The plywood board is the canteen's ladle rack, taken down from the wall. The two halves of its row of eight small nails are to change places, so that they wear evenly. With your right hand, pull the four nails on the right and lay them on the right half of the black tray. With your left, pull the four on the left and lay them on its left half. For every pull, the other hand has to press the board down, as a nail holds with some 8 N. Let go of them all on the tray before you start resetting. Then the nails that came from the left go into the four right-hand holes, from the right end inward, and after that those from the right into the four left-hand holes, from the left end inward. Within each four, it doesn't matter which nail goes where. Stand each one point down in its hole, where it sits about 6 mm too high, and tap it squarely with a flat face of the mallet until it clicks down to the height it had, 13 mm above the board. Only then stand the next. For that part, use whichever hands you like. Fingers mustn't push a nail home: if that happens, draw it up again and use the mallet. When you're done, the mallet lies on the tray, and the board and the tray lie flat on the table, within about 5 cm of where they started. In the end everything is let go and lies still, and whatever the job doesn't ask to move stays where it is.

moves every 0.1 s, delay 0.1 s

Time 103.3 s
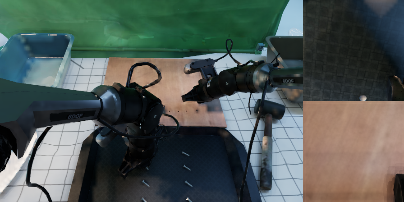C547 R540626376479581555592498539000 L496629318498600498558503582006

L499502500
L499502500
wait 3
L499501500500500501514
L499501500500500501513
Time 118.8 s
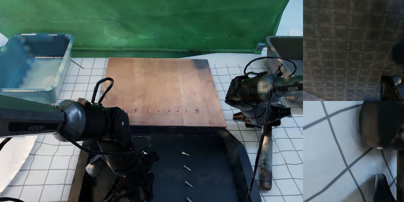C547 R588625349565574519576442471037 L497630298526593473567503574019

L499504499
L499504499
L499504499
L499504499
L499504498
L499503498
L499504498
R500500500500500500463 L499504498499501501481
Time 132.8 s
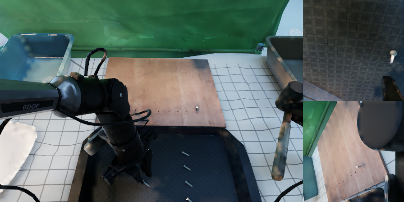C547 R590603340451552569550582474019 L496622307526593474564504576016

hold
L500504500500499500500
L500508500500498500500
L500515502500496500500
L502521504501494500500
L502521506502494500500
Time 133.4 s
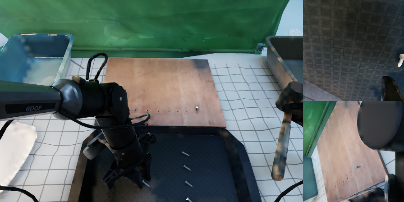C547 R590603340451553569550582473019 L496625305525592471563507577016

L502519506503495500500
L502513506503497499500
L501509505
L500506504
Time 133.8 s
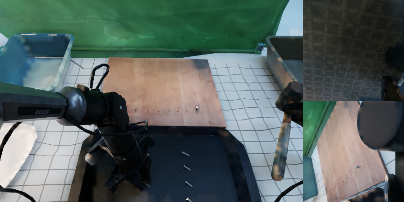C547 R590603340451553569550582473019 L496630306527593474559505580016

L500504503
L500503503
L500503504
L500503503
L500502503
L500502503
L500502502
L500502502
L500502502
L500502502
L500502502
L500502502
L500502502
L500502502
L500502502501500500495
L500502502501500501495
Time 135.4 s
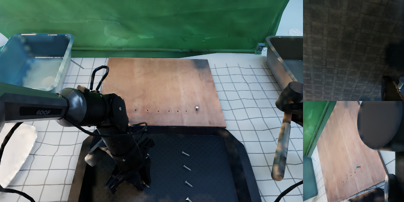C547 R590603340451553569550582473019 L496630306528593474559505580015

L500502502501500501494
L500502502501500500495
L500502502501500500495
L500502502501500501495
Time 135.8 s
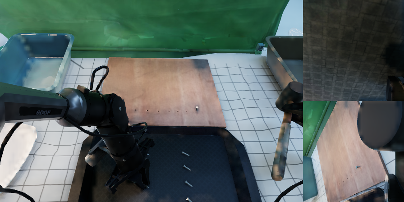C547 R590603340451553569550582473019 L496630306528592474559505580006

L500502502501500501495
L500502502501500500495
L500502502501500500506
L500497502
L500493502
L502485507506504499500
L504476512511508498500
L511472526526519496500
L518470538538528494500
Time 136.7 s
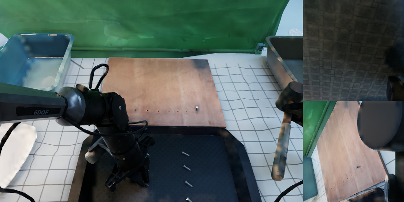C547 R590603340451553569550582473019 L496629308527594478562500578006

L523472548547535494500
L525473553551539496500
L526473555551540499500
L526474554551539502500
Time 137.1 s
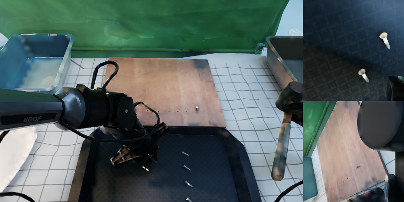C547 R590603340451553569550582473019 L502623324530594514584467543006

L525474553550538505500
L526477552550536508500
L526479551549534510500
L527478550548533511500
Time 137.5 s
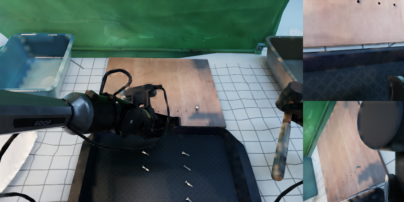C547 R590603340451553569550582473019 L509618342537579548593465485006

L527482546543528511500
L526485543539522509500
L525495532526514504500
L524504522516509501500
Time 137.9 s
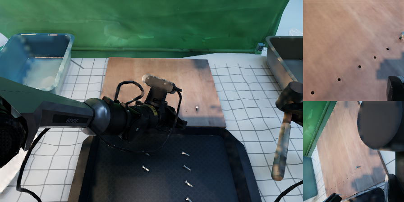C547 R590603340451553569550582473019 L517617355547560565584492447006

L520506513508505500500
L516503508505504499500
L512495505504503499500
L510489503503502498500
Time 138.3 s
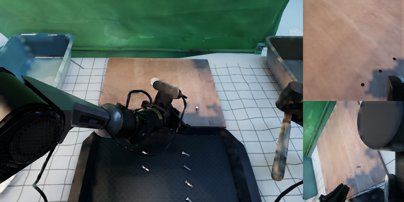C547 R590603340451553569550582473019 L521623359549556567582498442006

L509487503503502498500
L508486502503501498500
L508487502502501498500
L507487502
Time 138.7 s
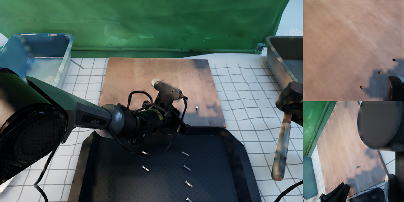C547 R590603340451553569550582473019 L522623359549555567581498442006

L505489502
L503492501
L502494500
L501496500
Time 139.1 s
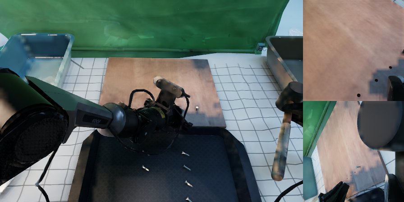C547 R590603340451553569550582473019 L523622360551553568581498441006

L500497500
hold
hold
hold
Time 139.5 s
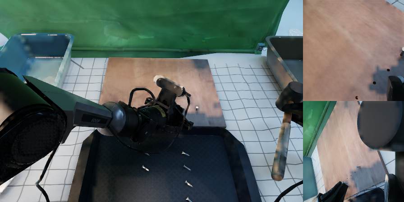C547 R590603340451553569550582473019 L524621360551553568581498441006

hold
L502501502
L504502504
L509505509
L513511511
L512517510499501501500
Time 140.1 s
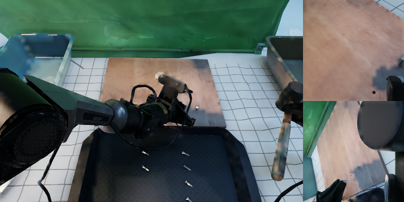C547 R590603340451553569550582473019 L526619362552552568581498441006

L509521507
L505520503
L502518502
L501514501
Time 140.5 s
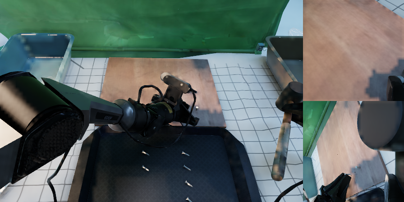C547 R590603340451553569550582473019 L529622364552552568580498440006

L501511501
L500509500
L500508500
L500507500
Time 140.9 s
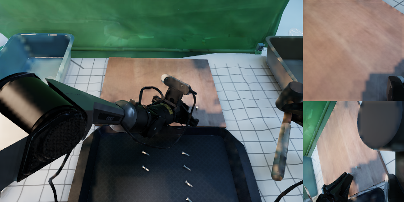C547 R590603340451553569550582473019 L529624365552553568580498440006

L500507500
L500506500
L500504500
L500504499
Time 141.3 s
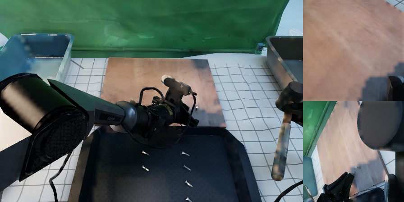C547 R590603340451553569550582473019 L529625365552553568580498440006

L499503499
L499503499
L499503499
L499503499
L499503499
L499503499
L499503499
L499503499
L499502499
L499502499
L499502499
L499502499
L499502499
L499502499
L500502499
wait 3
L500501499500500501514
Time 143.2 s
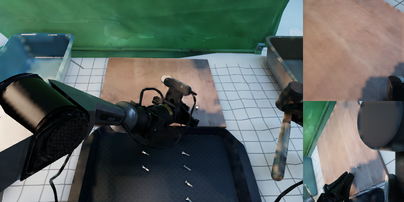C547 R590603340451553569550582473019 L529625365552552568580498440006

L500501499500500501510
hold
L502492503
L502489504503499497500
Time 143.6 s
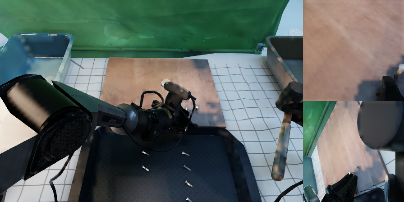C547 R590603340451553569550582473019 L528628364550556566580499440016

L502489504502500497500
L501486502502500498500
L499483500
L493475494
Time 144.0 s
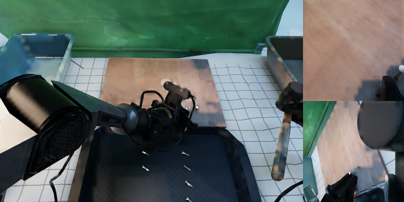C547 R590603340451553569550582473019 L528627364551555567580498440016

L488471487
L486474485
L487478486
L492488491
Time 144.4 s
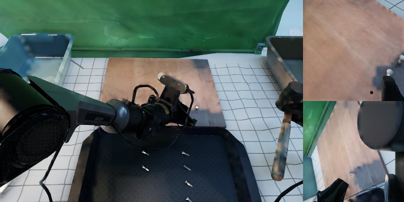C547 R590603340451553569550582473019 L526619361551553568580498440016

L496494495
L498498498
L498499498
L498499498
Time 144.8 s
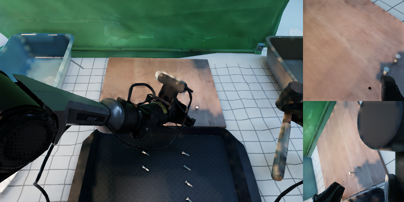C547 R590603340451553569550582473019 L524617359551553568580498440016

L498499499
hold
hold
hold
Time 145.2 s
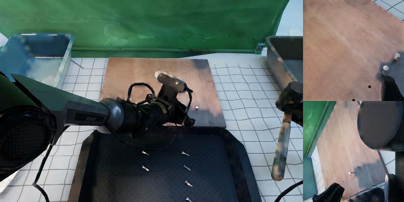C547 R590603340451553569550582473019 L524616359551553567580498440016

hold
hold
R492499502500497500490 L496501495494496498500
R483499503500494500490 L492502490488493497500
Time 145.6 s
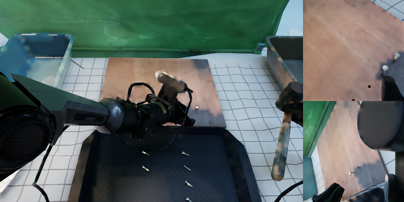C547 R590603340451553569550582473019 L524616359551554567580498440016

R463498506500485501490 L484504478475485494500
R446497509499478501490 L478506468464477491500
R432496511499472502490 L474508460455470490500
R423496511498469502490 L473510455451466489500
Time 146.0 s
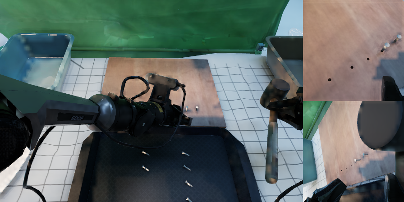C547 R578603342440553560555582482019 L518617352544568559588479458016

R419496511499468502490 L472510453449463491500
R418497511499468502490 L471509452449461492500
R423497511500470501490 L471508453448459495500
R428497510501472501490 L472505455448457496500
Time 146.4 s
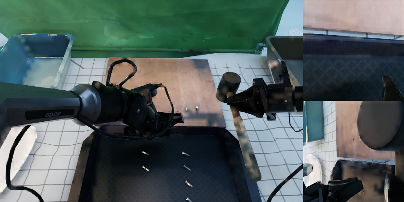C547 R553602347423553535557582503019 L508620336532590531592463513016

R445498507501479500490 L474504455448457499500
R460499505500486500490 L476503455448458502500
R479499502500493501490 L482502464457467503500
R491500503 L488503473466475503500
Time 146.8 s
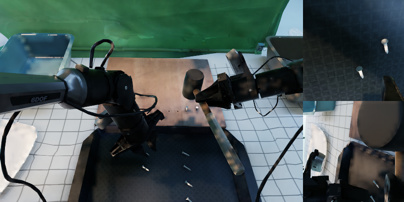C547 R536602349417553517555581518019 L498621323527596493571485569016

R497548504 L495504483480486502500
R497596505 L500503491489493500500
R499536503 L503503496495497500500
R501455499 L503503498496499500500
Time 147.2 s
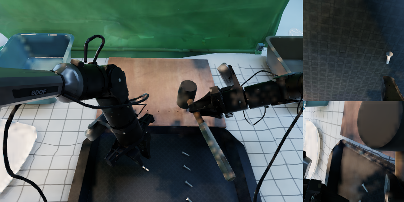C547 R534616350415551514553582520019 L495621318527594478559502581016

R510435499497506499490 L503503498497499500500
R516453498498507500490 L503503498
R536484495498513501490 L502503498
R554501493496520501490 L502501499
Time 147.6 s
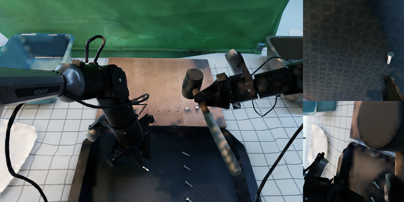C547 R537602349417552518555582516019 L496621317527593477558503581016

R570503492497527501490
R577501494499531501490
R581500495501533500490
R582500494501534500490
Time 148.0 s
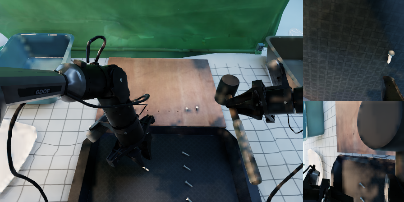C547 R559603344424553538556582497019 L496622317527593476558504582016

R578501493502533499490
R573501493502531499490
R556500495502524499490
R541500497502517499490
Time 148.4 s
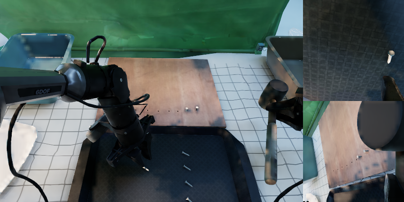C547 R583603341443553563553582478019 L496622317527593476558504582016

R522499499501509500490
R511499500501505500490
R504499501
R503499501
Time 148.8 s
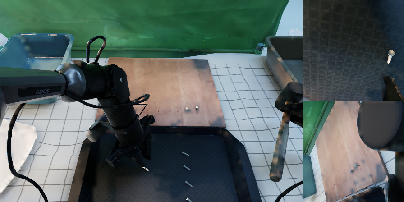C547 R589604340450553569551582474019 L496622317527593476558504582016

R503499501
R503499501
R502499501
hold
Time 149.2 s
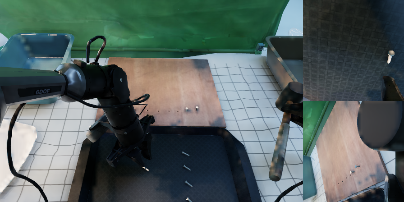C547 R590603340451553569551582474019 L496622317527593476558504582016

hold
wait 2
L500504500
L500508500500498500500
L500516500500497499500
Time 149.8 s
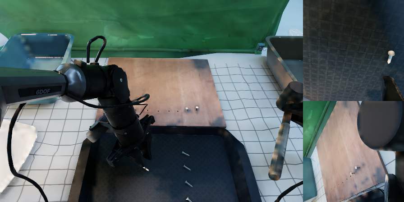C547 R590603340451553570551582473019 L496622317527593476558504582016

L499522501500495499500
L499524502501496500500
L498522503502497500500
L498515503
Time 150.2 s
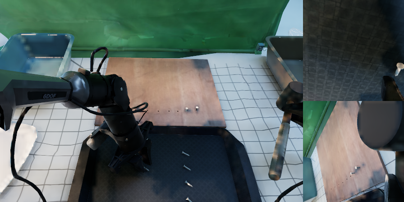C547 R590603340451553570551582473019 L496628316528593475554506584016

L498510503
L498506502
L498504502
L498504502
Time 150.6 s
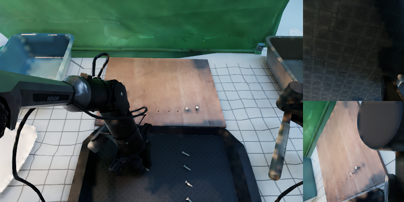C547 R590603340451553570551582473019 L496630317529593477553505584016

L498504502
L498503502
L498502502
L498502501
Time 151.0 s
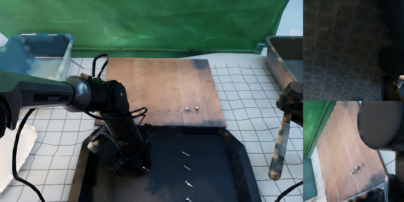C547 R590603340451553570551582473019 L496630317529593476554505584016

L498502501
L498502501
L498502501
L498502501
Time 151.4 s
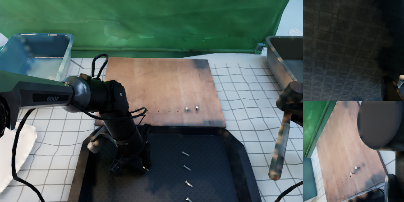C547 R590603340451553570551582473019 L496630317529593476553505584016

L499502501
L499502500
hold
L499502501
L499502501
L499502501
hold
L499501501500500501495
L499501501500500501495
L499502501500500500494
L499501501500500500495
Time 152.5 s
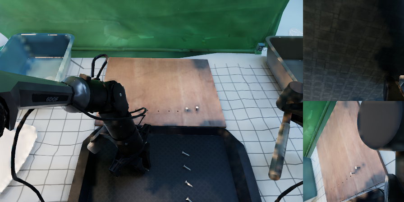C547 R590603340451553570551582473019 L496630316529593477553504585011

L500501501500500500495
L500501501500500500495
L500501502500500500495
L500502501500500501495
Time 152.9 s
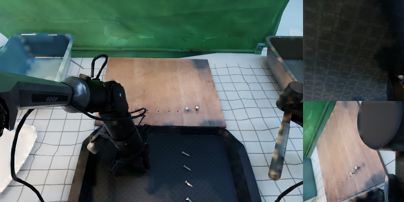C547 R590603340451553570551582473019 L496630316529593476553505584006

L500501501500500501506
L500497501
L500492502
L502484505505503499500
L503475509511507499500
L508472520525518497500
L513470529537528496500
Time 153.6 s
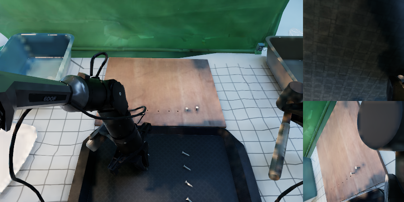C547 R590603340451553570551582473019 L496629318528594481556500583006

L518472536546536497500
L519475538549540500500
L519475539550541503500
L520475540550540505500
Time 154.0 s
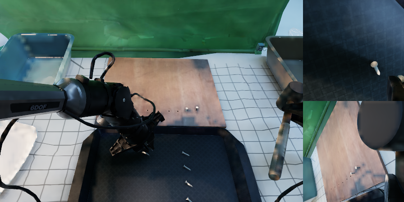C547 R590603340451553570551582473019 L500624331528594516582467548006

L520474540549539507500
L521473540549537509500
L521473540549535511500
L522476538548534513500
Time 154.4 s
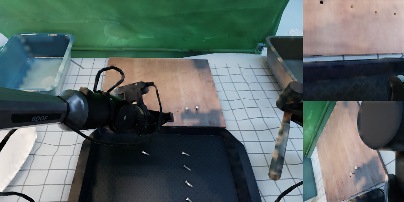C547 R590603340451553570551582473019 L505618345535579550593465490006

L522484534542529513500
L521489531536523511500
L521501523524515506500
L522508517515510503500
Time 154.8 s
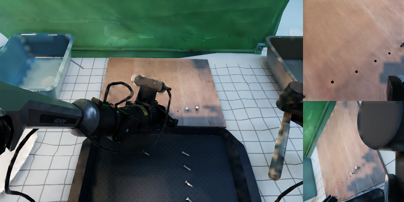C547 R590603340451553570551582473019 L511617355544559567587492451006

L519507511508506500500
L517503507504504499500
L514495503503502499500
L511490502502501498500
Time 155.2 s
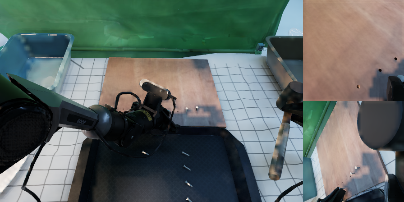C547 R590603340451553570551582473019 L514623358547555569583498445006

L509488501502501498500
L507488502502500498500
L507488502
L507489502
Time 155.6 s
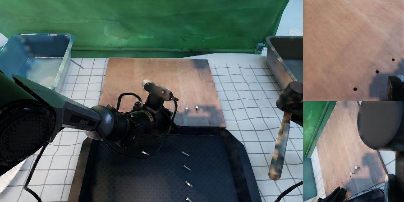C547 R590603340451553570551582473019 L515624358547555569583499444006

L505490502
L503493501
L501495501
L501496500
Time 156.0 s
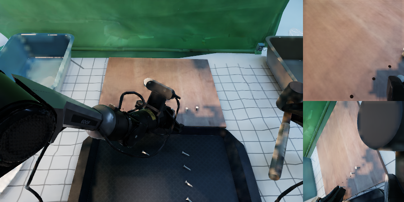C547 R590603340451553570551582473019 L517622359548554570583499444006

L500497500
L500498500
hold
hold
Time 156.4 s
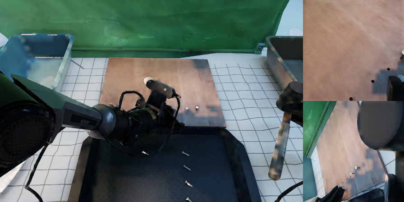C547 R590603340451553570551582473019 L517621359548553570583499444006

hold
L502501502
L504502504
L509505509
